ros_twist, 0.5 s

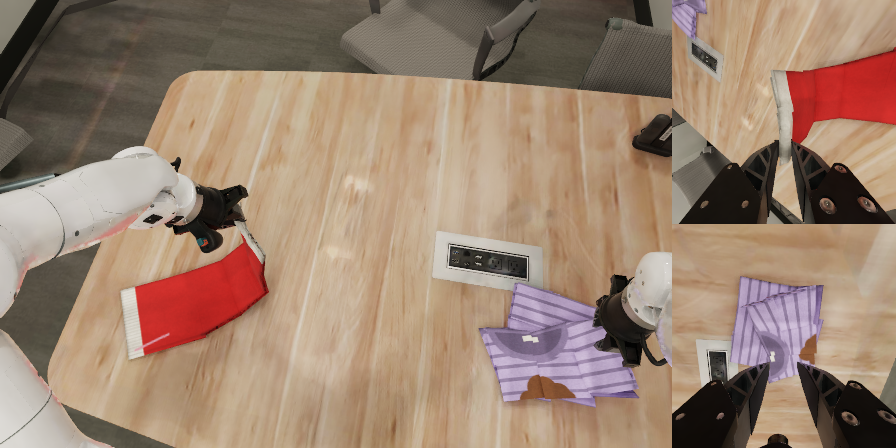R 419 -444 191, 0 0 -100, -100 -9 0, 34. L 486 226 222, 33 -29 -90, -47 78 -42, 12. Camera 90 -53 1054, 45 10 -89, 21 -98 0

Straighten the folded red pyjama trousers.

right_twist: {linear: {x: 0.000, y: 0.000, z: 0.000}, angular: {x: 0.00, y: 0.00, z: 0.00}}
right_gripper: {position: 0.034}
left_twist: {linear: {x: -0.080, y: 0.122, z: 0.012}, angular: {x: -0.46, y: -0.29, z: -0.03}}
left_gripper: {position: 0.000}
